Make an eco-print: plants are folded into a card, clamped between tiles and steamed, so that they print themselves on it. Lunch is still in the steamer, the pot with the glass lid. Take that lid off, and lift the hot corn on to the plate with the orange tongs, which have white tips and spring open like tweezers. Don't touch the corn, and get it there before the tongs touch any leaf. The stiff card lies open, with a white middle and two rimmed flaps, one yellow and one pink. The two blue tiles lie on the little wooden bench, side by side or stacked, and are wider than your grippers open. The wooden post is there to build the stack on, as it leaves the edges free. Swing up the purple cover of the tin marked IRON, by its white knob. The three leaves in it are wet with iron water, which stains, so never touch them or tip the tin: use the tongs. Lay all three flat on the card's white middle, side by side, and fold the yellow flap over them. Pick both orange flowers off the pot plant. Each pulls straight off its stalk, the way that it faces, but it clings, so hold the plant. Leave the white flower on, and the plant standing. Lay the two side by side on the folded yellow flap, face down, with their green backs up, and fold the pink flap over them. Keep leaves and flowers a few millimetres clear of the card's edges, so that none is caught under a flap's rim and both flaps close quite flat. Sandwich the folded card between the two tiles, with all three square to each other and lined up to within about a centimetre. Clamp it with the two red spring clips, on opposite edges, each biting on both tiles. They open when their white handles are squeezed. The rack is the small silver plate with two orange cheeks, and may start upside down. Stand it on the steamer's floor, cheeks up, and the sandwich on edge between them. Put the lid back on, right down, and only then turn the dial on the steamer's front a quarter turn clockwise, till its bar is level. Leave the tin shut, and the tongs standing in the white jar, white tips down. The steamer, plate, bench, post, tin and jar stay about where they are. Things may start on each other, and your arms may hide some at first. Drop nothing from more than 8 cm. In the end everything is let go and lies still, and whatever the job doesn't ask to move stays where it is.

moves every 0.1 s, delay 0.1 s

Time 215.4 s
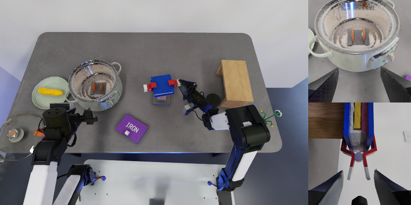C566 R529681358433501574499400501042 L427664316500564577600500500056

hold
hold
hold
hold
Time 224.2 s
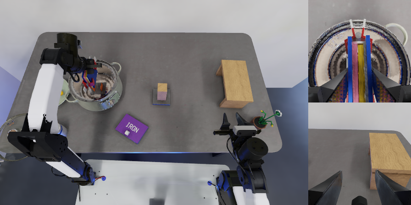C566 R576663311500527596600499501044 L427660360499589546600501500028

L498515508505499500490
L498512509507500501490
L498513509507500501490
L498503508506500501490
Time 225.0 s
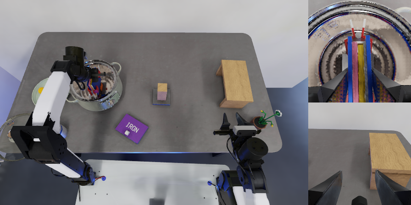C566 R576663311500527596600499501044 L427674360500589545600499501028

L498488506505500501490
L498490505504500500490
L498494504
L499497502
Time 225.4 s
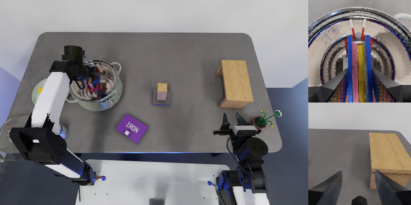C566 R576663311500527596600499501044 L427672361500588548600499501028

hold
hold
L501504500
L501509500
L501513500
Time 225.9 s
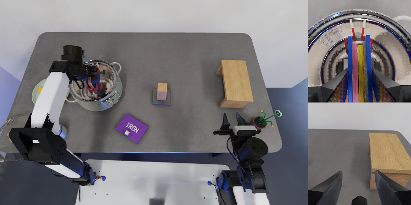C566 R576663311500527596600499501044 L427673362500587549600499501028

L501514500
L501513501
L501513501
L501513501
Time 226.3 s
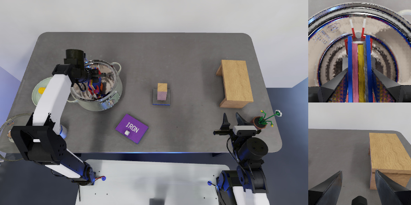C566 R576663311500527596600499501044 L427677362500587549600499501028

L500514500
L500510500
L501506500
L501504500
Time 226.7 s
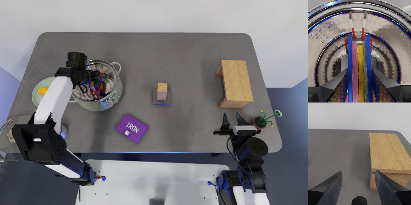C566 R576663311500527596600499501044 L427680362500587550600499501028

L501504500
L500504499
L500504499
L500504499
L500503499
L500503499
L500503499
L500503499
L500503499
L500502499
L500502499
L500502499
L500502499
L500502499
L500502499
L500502499
L500501498
L500501498499500500519
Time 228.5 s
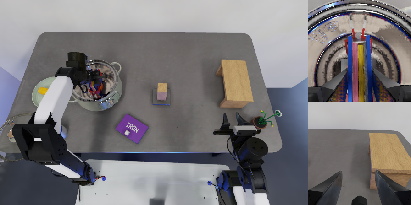C566 R576663311500527596600499501044 L427680362500586550600499501028

L500501498499500501519
L500501498499500500516
L499497499
L499497501
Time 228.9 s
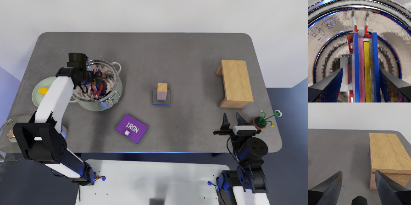C566 R576663311500527596600499501044 L427681362500587549600499501046

L500497501
L500497501
L500498500
hold
hold
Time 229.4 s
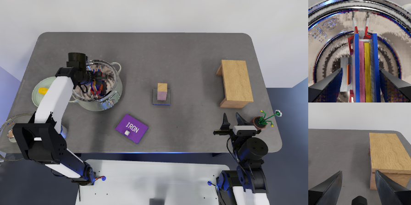C566 R576663311499527596600499501044 L427681362500587549600499501046

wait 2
L500492500
L500485500
L500481500
L500482498
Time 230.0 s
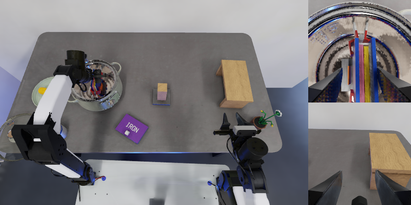C566 R576663311499527596600499501044 L427677362500587550600499501046

L494476494499497500523
L488469490500495500523
L468480475500488499512
L453496463499482498500
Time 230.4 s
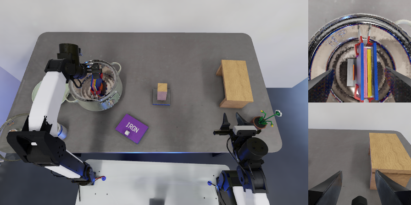C566 R576663311499527596600499501044 L421666359497586551600499507069

L445508458498477498500
L446510460500477498500
L445509461501477499500
L445508461502477500500
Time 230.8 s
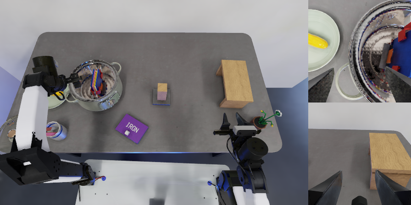C566 R576663311499527596600499501044 L401669344486587547594498533069

L446508461501478501500
L446508461501478501500
L446509460501479502500
L448509458501480502500
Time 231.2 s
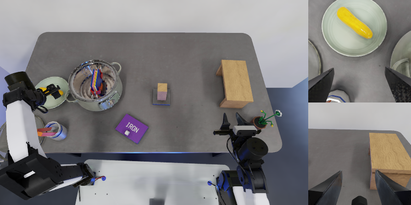C566 R576663311499527596600499501044 L379672329472587541580498560069

L450509456500481502500
L452509454500482502500
L455510452500483501500
L458512450500484500500
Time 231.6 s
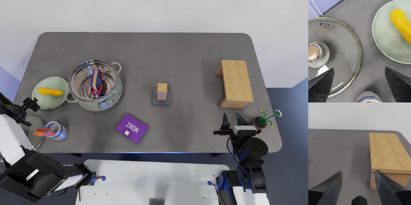C566 R576663311499527596600499501044 L359676311460586531561500579069

L463516458501487499500
L466519467501490499500
L475522487501496500500
L482523502
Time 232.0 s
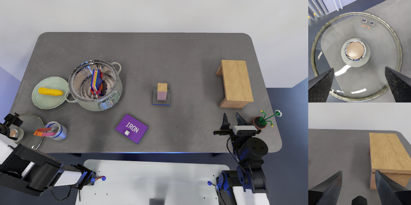C566 R576663311499527596600499501044 L343684294456587522544500590069

L491514507
L496504505
L499499503
L500500502
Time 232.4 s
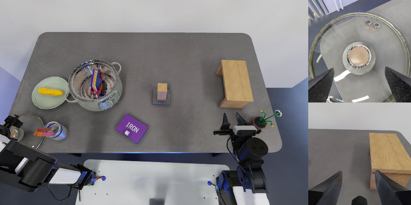C566 R576663311499527596600499501044 L341687296456587522545500589069

L500500502
L500500502
hold
hold
hold
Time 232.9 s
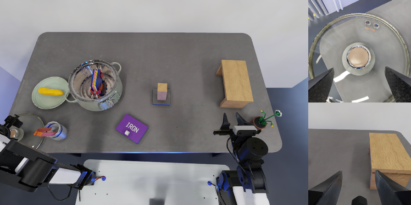C566 R576663311499527596600499501044 L341687296456587523546500589069

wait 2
L495510503
L491519505
L489525505
L488523505
L489518505
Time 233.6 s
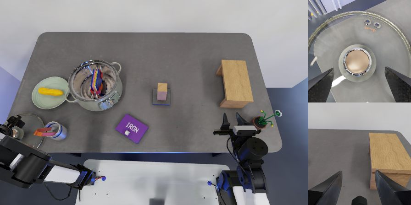C566 R576663311499527596600499501044 L337696298456587523546499589069

L491515504
L492512503
L493512502
L496507502500499500460
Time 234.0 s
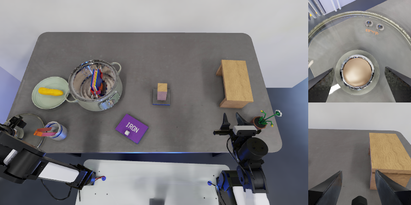C566 R576663311499527596600499501044 L335700300456587524546499589069

L498503501500499500460
L499501500500499500470
L500501500500500500480
L500501500500500500480
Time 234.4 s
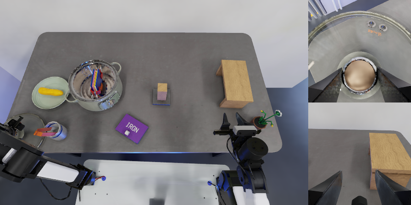C566 R576663311499527596600499501044 L334701300456587523546500589046

L500501500500500500480
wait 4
L500490500
L500480500
L500466503501500499490
L498452506
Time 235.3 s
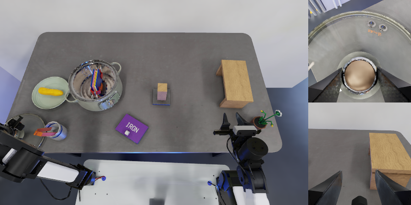C566 R576663311499527596600499501044 L336699299460589521546500589046

L496439526508505502490
L499436543512509501490
L512440554512512499490
L523447556509512498490
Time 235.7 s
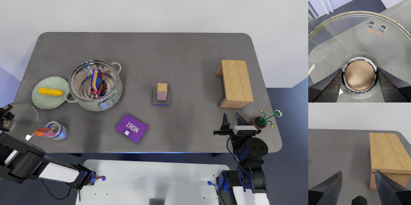C566 R576663311499527596600499501044 L337678312463587533554491584046

L535454550503512500490
L541458546500511503490
L547461541497511506490
L549460538497511509490
